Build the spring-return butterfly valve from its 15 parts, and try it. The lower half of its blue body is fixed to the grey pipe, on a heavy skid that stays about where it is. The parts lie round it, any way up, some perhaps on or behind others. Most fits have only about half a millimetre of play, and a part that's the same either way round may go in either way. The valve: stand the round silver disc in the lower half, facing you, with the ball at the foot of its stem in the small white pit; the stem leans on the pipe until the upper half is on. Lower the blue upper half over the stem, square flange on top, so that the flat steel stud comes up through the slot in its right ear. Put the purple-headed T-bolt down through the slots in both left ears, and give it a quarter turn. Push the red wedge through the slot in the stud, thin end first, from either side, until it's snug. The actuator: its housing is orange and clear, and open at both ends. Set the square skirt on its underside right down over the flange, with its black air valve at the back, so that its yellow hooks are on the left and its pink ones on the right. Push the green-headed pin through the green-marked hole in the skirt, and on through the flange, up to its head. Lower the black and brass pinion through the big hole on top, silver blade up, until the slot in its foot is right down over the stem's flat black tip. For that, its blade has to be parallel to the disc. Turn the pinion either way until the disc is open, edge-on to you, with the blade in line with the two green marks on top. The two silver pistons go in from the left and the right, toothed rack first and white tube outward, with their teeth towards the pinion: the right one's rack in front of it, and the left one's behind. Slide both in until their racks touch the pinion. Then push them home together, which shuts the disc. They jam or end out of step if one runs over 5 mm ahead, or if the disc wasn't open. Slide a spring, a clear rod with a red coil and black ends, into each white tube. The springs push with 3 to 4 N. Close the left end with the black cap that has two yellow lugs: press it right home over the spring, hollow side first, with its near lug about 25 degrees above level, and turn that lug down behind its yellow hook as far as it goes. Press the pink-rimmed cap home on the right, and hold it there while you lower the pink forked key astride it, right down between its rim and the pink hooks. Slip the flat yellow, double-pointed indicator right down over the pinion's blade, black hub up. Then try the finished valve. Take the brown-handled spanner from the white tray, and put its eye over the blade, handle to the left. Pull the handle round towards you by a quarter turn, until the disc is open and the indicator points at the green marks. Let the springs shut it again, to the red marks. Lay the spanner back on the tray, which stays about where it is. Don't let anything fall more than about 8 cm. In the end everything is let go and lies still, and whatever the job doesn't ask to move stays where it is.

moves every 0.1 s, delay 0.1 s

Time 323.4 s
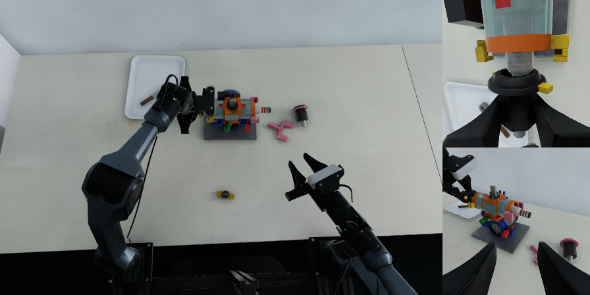C570 R553695315456524587589500545042 L481715361513593533500534406036

L512499497
L513499497
L511498498
L509498499
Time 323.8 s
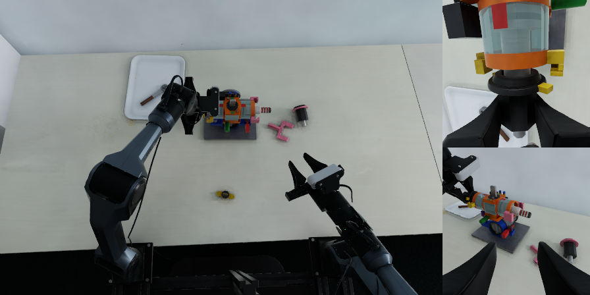C570 R553695315456524587589500545042 L484716361514593533499534406036

L509498499501500498490
L508498499
L510498499
L513497499501501497490
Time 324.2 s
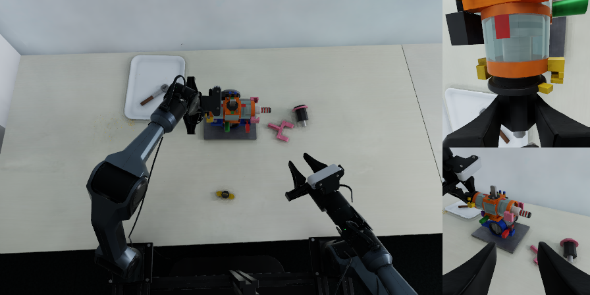C570 R553695315456524587589500545042 L485715361514593533500534406036

L514496499502501497490
L516496499502501496490
L519495500502502496490
L518495500502502496490
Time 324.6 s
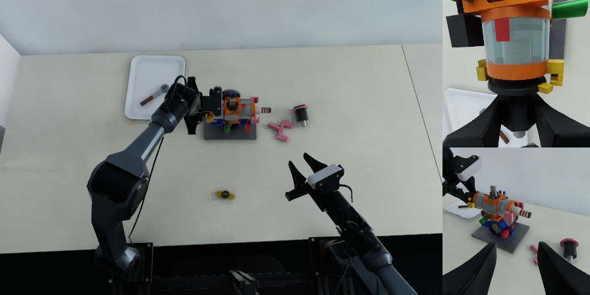C570 R553695315456524587589500545042 L486715361514593533500534406036

L520494500503502495490
L521494500503502495490
L521494500503502495490
L524493500504502494490
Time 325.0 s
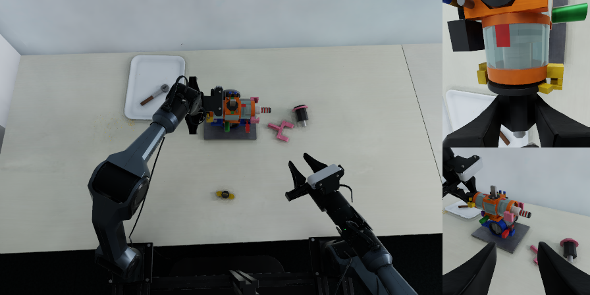C570 R553695315456524587589500545042 L487715361514593534500534406036

L526492501504502494490
L526492500504503494490
L529491501504503493490
L530489501505503492490
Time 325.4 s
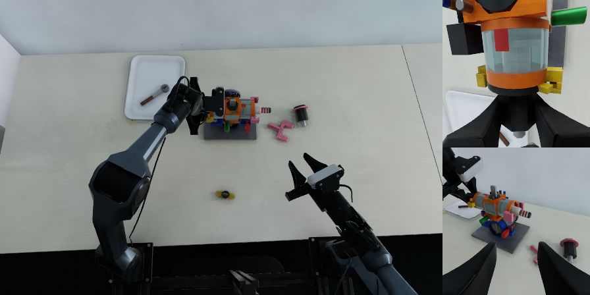C570 R553695315456524587589500545042 L487716361514593534500534406036

L531489501505503492490
L530489501505503492490
L530489501505503492490
L530489501505503492490
L530489501505503492490
L530489501505503492490
L530489501505503492490
L530489501505503492490
L530489501505503492490
L530487503512504492490
L530485504518504492490
L533483504524504490490
L535481505527505489490
